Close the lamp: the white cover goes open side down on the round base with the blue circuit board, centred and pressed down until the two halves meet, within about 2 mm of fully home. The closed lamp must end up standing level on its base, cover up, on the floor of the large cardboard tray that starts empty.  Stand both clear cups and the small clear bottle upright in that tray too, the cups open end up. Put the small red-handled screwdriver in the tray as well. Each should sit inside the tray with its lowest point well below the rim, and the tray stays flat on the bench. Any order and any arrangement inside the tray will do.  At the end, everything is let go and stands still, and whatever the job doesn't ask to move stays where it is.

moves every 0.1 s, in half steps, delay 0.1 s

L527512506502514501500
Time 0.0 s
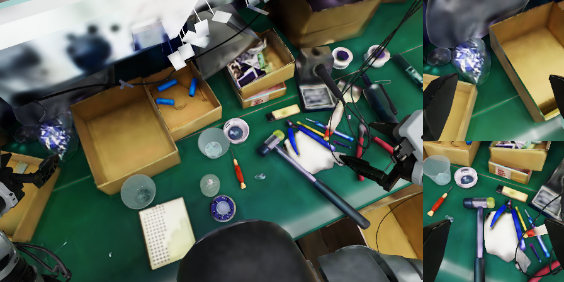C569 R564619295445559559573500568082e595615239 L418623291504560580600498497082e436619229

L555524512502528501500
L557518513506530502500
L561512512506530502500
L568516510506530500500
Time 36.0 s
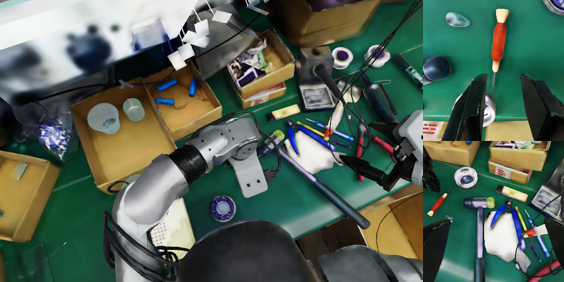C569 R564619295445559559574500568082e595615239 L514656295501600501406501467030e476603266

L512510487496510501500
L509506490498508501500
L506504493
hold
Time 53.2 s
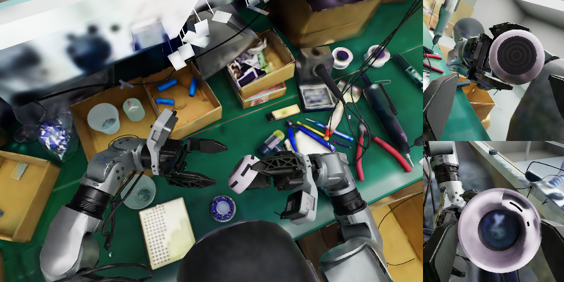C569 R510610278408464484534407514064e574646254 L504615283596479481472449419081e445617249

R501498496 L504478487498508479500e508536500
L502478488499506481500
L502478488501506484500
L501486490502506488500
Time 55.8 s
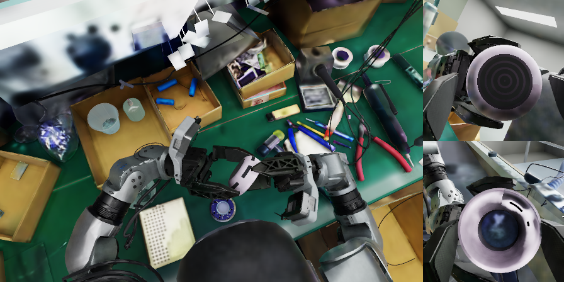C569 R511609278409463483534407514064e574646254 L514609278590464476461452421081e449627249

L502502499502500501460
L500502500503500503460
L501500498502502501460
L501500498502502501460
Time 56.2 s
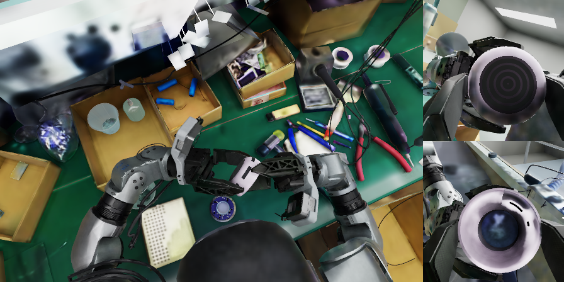C569 R511609277409464482534407514064e574646254 L515609278590464477461452421064e450629249

L501500498502502501460
hold
hold
hold
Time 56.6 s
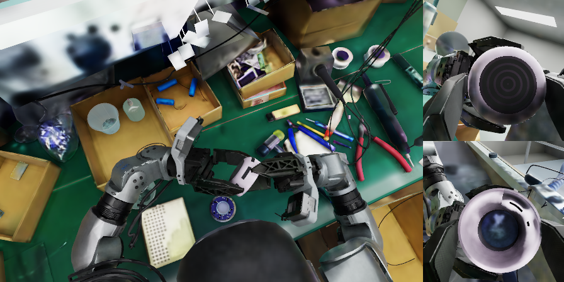C569 R511610277408464482534407514064e574646254 L515609277591465476461453421064e450629250

hold
R501500502498500501519
R502500501499500502519
R501500498500500500513
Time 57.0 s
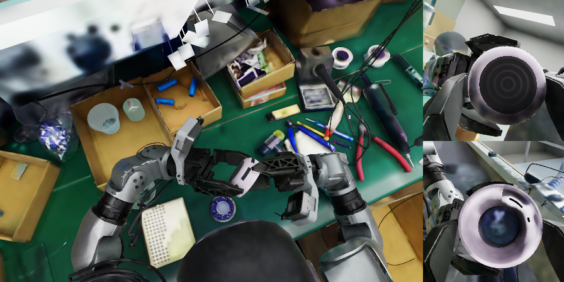C569 R511610278408463483534407514074e574646254 L515609277590465475460453421064e450629250

R499500496
hold
hold
hold
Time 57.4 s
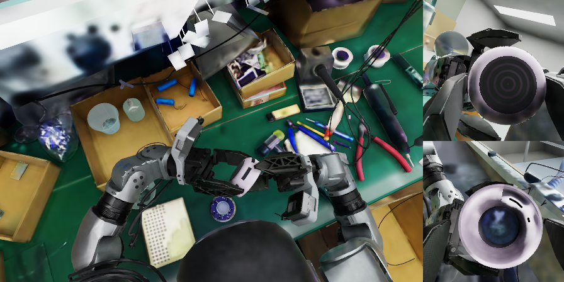C569 R511610278409463483535407515081e574646254 L515609277590465475460453421064e450629250

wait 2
R528510492
R556518485
R553514489
R554508508502512501500 L499516496504494514490
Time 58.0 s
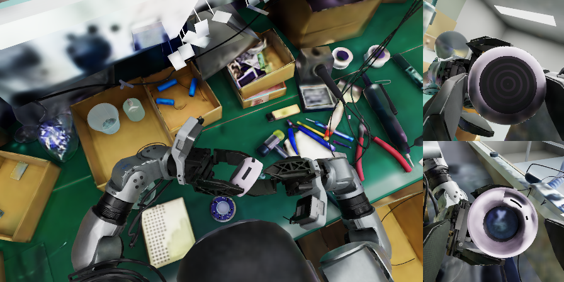C569 R516612276408464483533407515081e577645251 L515609277590465475460453421064e449628249

R560508524503526497500 L498532491508488529490
R567508543500538492500 L497546489513486539490
R566502553500542492500 L500552487513486541490e482496478
R567500555500544492500 L500554487512486543490e483496478
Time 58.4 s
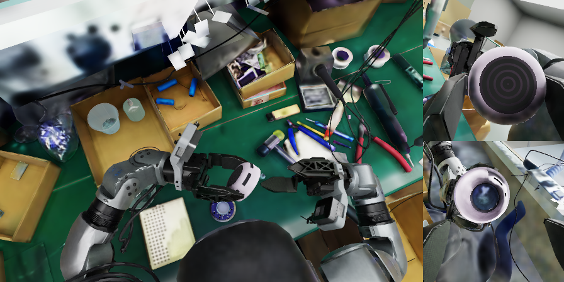C569 R526614280406467497533406510081e581642245 L514614276596481480473452417064e446627247

R572500553498544491500 L495552490514486544490
R575498549498544491500 L490552491516486544490
R578496546498544491500 L490554493517486542490
R581496543499544489500 L488556492517486542490
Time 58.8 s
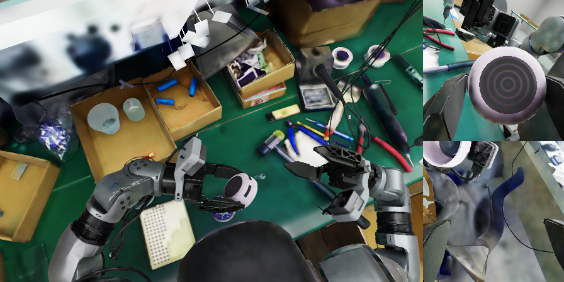C569 R538615289406473522529404503081e584640241 L514624274599508488492453412064e443625243

R582494541499544489500 L485558494517488542490
R585492538499546489500 L479560494516488544490
R585492536499546489500 L476564495516488544490
R588492533497546489500 L472564496516488544490
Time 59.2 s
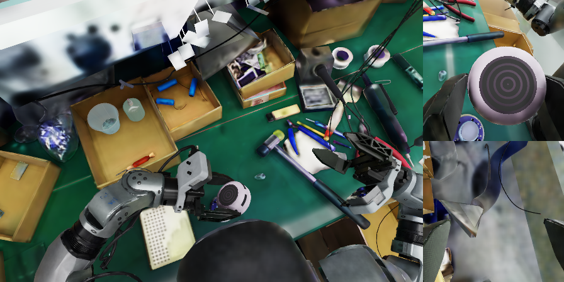C569 R552614295413478545523403497081e586637237 L511633272594533496509462408064e440622240

R588492533497546489500 L470564495514488544490
R561494520498530491500e502498494 L476544497510490530490
R561492518498530491500 L473544498510490530490
R572492517498534491500 L467550499513490533490
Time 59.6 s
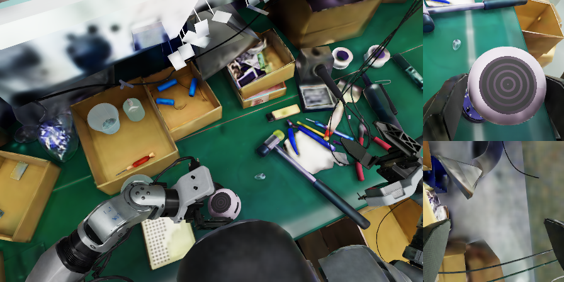C569 R564613299424484563516401494081e586636234 L507642271585552505522473406064e439620237

R561492512498528493500 L471542498508492528490
R559494511496528493500 L471538498507492525490
R555494510497526491500 L471538500507492525490
R557492511497528491500 L467540499508492528490
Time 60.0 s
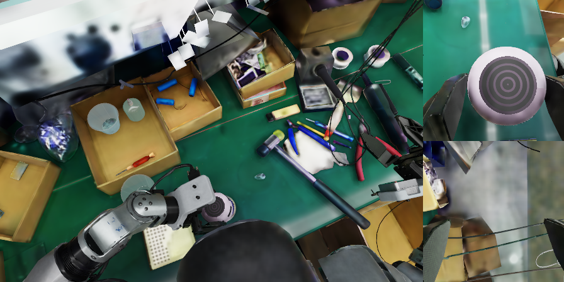C569 R574612301435487575511401492081e587635234 L503649270576564511529482406064e438619235

R543494509498520493500 L475530499506494521490
R528496504499512496500 L475526501505494518490
R514500502499506498500 L475524501506494516490
R508500500 L475524501506494516490
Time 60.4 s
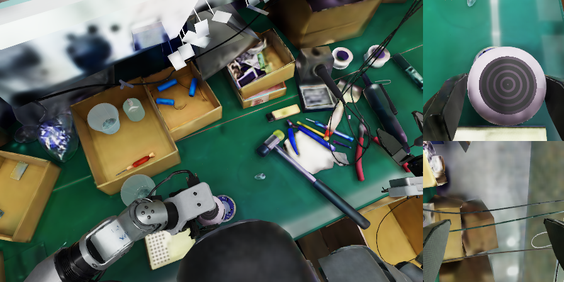C569 R580611303442489581508401492081e587635233 L500653269568572515532489406064e437618233

R504498499 L479522500504496514490
R504498499 L481520501503496511490
R504498499 L481518501503496511490
R504500501 L480516503503494511490
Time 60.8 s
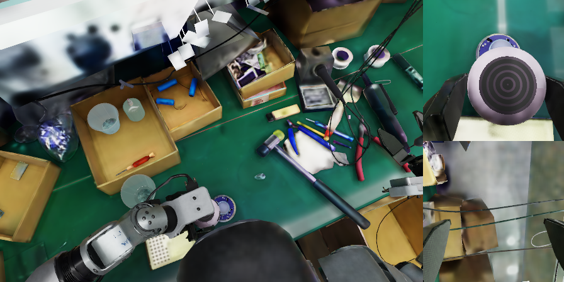C569 R580611303443489581508401492081e587635233 L498656268563576518534494406064e437618232

L480516503503494511490
L485514502503496509490
L487510500502498507490
L491508503
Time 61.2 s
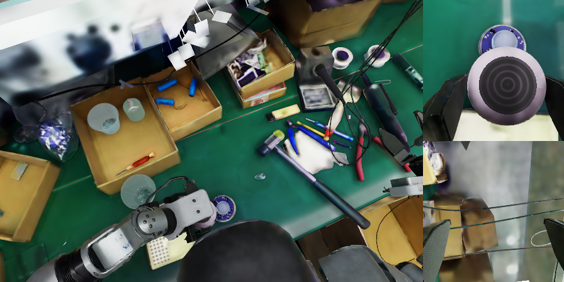C569 R580611303443490582507401492081e587634233 L496657268560578520535497406064e437618231

L491506503
L491506503
L493506504
L493504502
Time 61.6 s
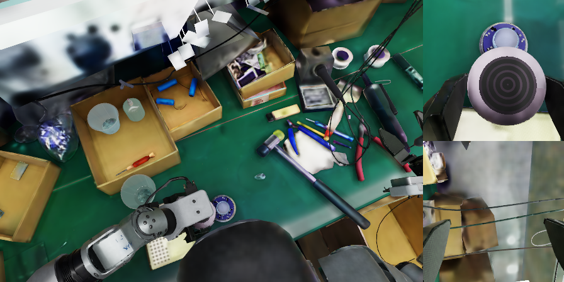C569 R580611303443490582507401492081e587634233 L496658268559578521535498406064e437618231

L496502501
hold
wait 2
L522504509
L547506516
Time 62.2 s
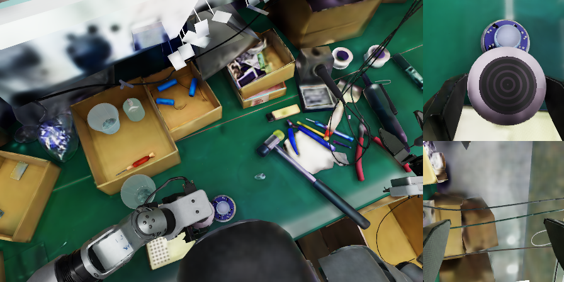C569 R580611303443490582507401492081e588634233 L495658269558579521536499407064e437619232

L561508518
L558512515
L538518511
L519524506
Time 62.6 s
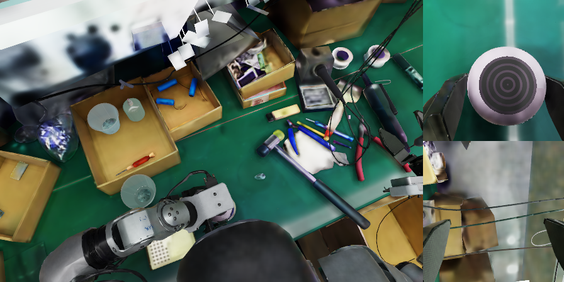C569 R580611303443490582507401492081e588634233 L506659272559578521535499406064e442623243

L503524503
L503522503
L505518504
L504518501
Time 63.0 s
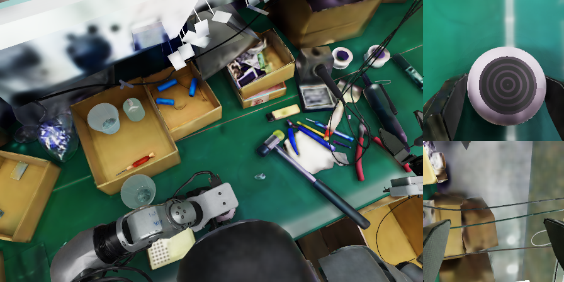C569 R580611303443490582507401492081e588634233 L507664272558579521537498407064e444626244

L502518501
L502518501
L502516501
L500522500
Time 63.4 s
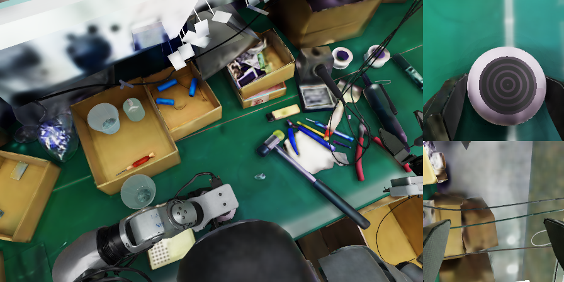C569 R580611303443490582507401492081e588634233 L508666273559578521536498407064e444628243

L499520498
L497520497
L495520494496498505490
L495518494496498505490
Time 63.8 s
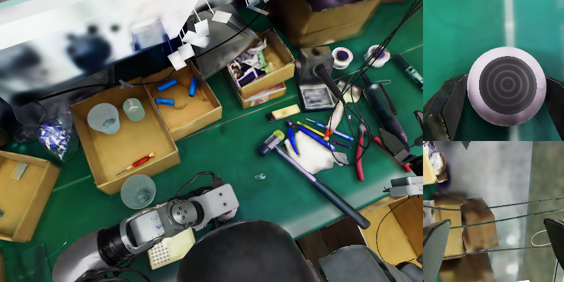C569 R580611303443490582507401492081e588634233 L508666273560577522535499406064e444628243

L495518494496498505490
L493520494496498507490
L493502494496498507490
L493482494496498507490
L494466492494498505490
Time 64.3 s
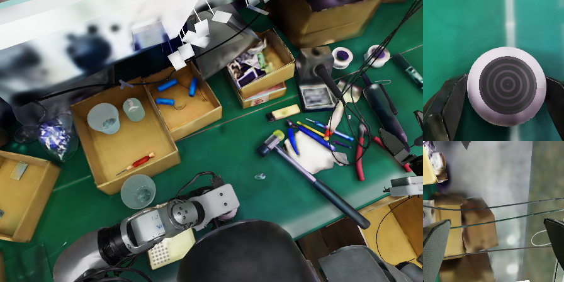C569 R580611303443490582507401492081e588634233 L508666273559578522536499407064e444628243

L497452495
L484448491
L463452483
L462462480
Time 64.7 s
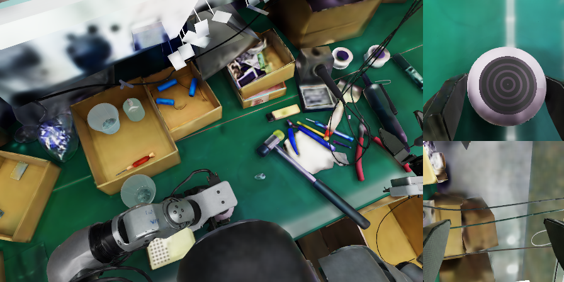C569 R580611303443490582507401492081e588634233 L504660272556580521538498408064e443624244

L478470483503506497490
L487480488503504497490
L490484493
L491486495
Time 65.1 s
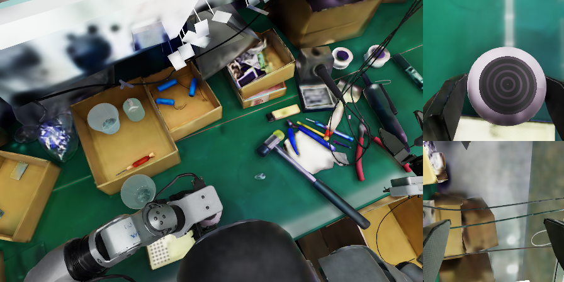C569 R580611303443490582507401492081e588634233 L499656269556580520538497407064e439619237

L490486497
L490488497
L490488497
L496490499
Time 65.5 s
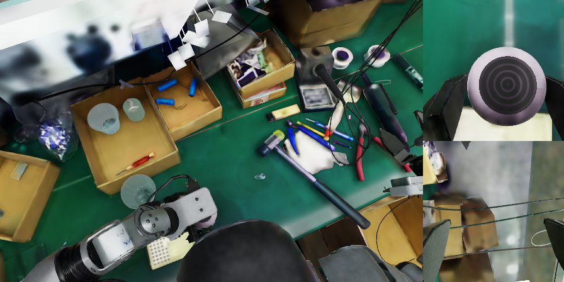C569 R580611303443490582507401492081e588634233 L496655268557580520538497407064e437618234

L500492500
L504494501
L504494501
L503496503
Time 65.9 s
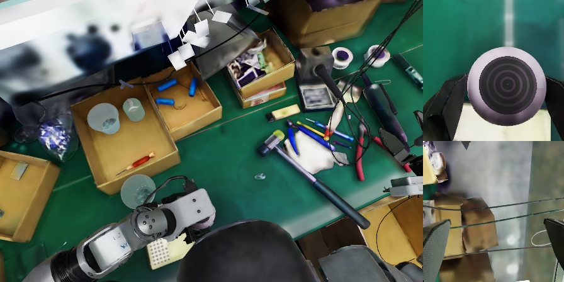C569 R580611303443490582507401492081e588634233 L496654268557580521537497407064e437617233

L503496503
L504496501
hold
hold
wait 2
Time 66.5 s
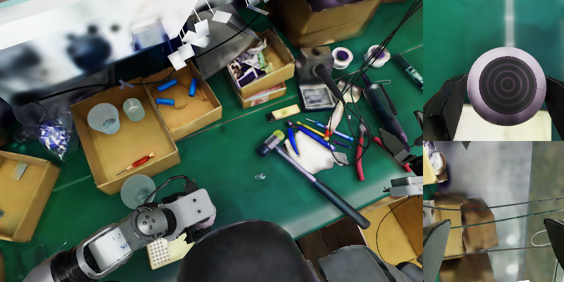C569 R580611303443490582507401492081e588634233 L496654268557579521537498407064e437617233

L486488525501488498490
L471478550501476498490
L464476558501470498490
L457478560498466499490
L456476562498466499490
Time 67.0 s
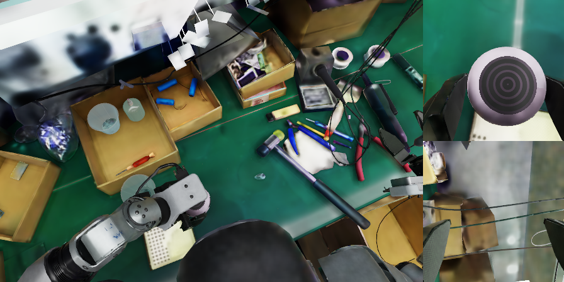C569 R580611303443490582507401492081e588634233 L492650275555578529548499412064e437615234

L460476557499468498490
L456480556499466498490
L451480559499464498490
L457482554500468500490
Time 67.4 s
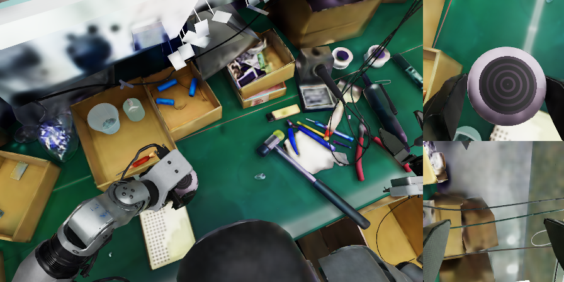C569 R580611303443490582507401492081e588634233 L485647286549578539564499423064e438614236

L454486551498468499490
L449490554498464501490
L453492545498470501490
L451500544496468501490
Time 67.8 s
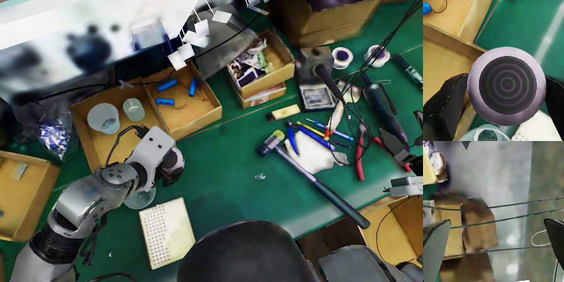C569 R580611303443490582507401492081e588634233 L477644296540578549578499437064e439613239

L441504549496464501490
L452506542498468501490
L449512545499468502490
L447520551501466502490e509498517
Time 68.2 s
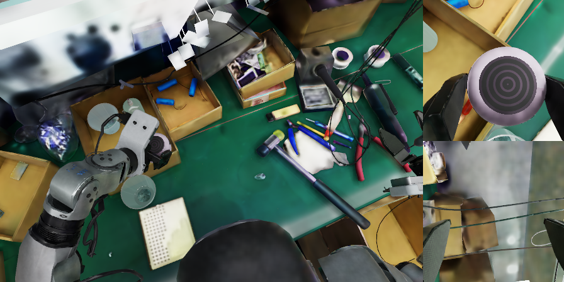C569 R580611303443490582507401492081e588634233 L470644303531579554588498453064e441612243

L453518546501470502490e510496515
L453524546501466502490
L455532551501464502490
L459528546502468501490
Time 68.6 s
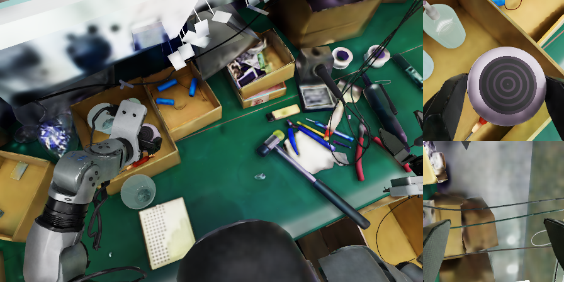C569 R580611303443490582507401492081e588634233 L462649312519579559595499470064e442613246

L468538532499474502490
L473542521498478501490
L480544517498482501490
L481534515498484499490
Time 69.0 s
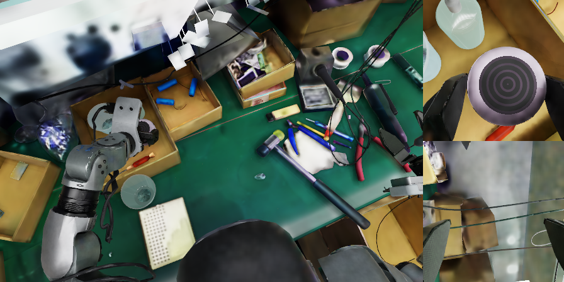C569 R580611303443490582507401492081e588634233 L458656317511579560599498485064e445617249

L485522510499490502490
L492518506
L493516502
L498516501
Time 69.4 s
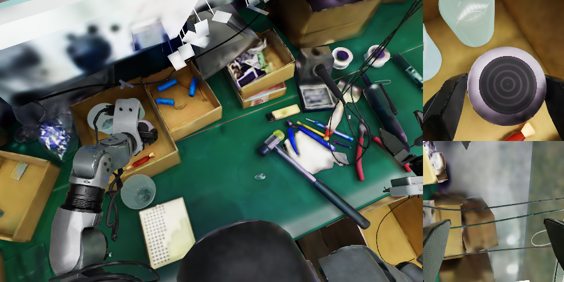C569 R580611303443490582507401492081e588634233 L456661319507580560600498491064e447619250

L498514501
L499514502
L499514502
L499512502
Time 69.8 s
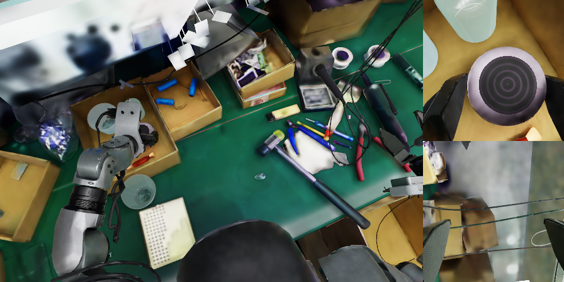C569 R580611303443490582507401492081e588634233 L456664319507580560600498491064e447621250

L499506502
hold
hold
hold
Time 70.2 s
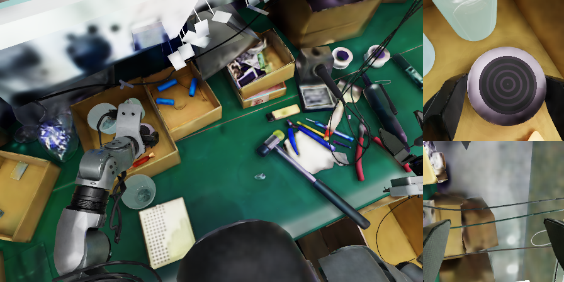C569 R580611303443490582507401492081e588634233 L456665319506580560600498491064e447621250

L500500500500500500515
L500498500500500500515
L500498500500500500513
hold
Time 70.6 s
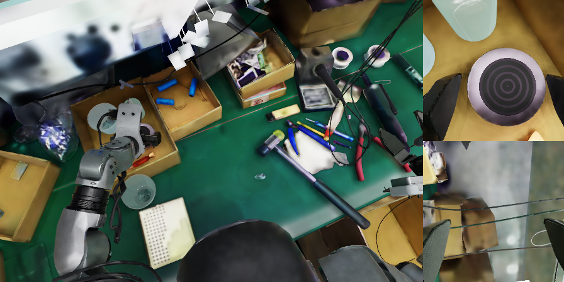C569 R580611303443490582507401492081e588634233 L456665319506580560600498491077e447621250

hold
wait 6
L500468500
L500436500502502501500
L500422492507516506500
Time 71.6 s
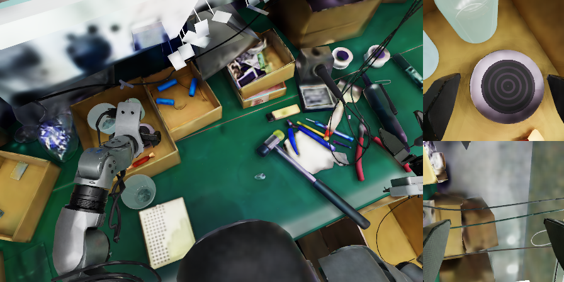C569 R580611303443490582507401492081e588634233 L456662319506580560600500491078e446620250

L503430482509530511500
L506446464508542515500
L505458454505544518500
L507470442503544518500
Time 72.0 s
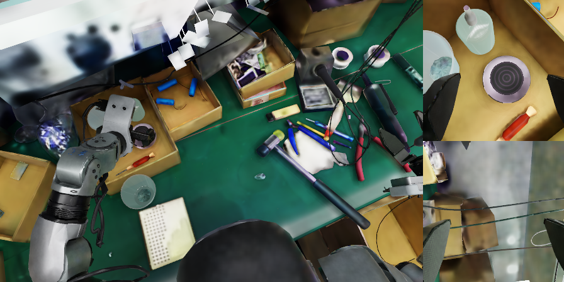C569 R580611303443490582507401492081e588634233 L455649315511577563597507475078e442613245

L511476434501546517500
L518484432501546517493
L525488437501548517493
L530498436500548515479
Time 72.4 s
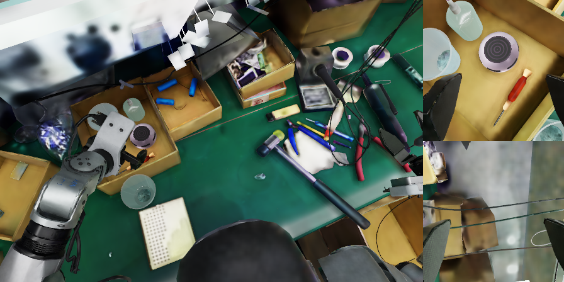C569 R580611303443490582507401492081e588634233 L455644304519578560586517451074e437608235

L531508432498546514482
L530516428494546515474
L530522421490544514482
L518518447493530510491
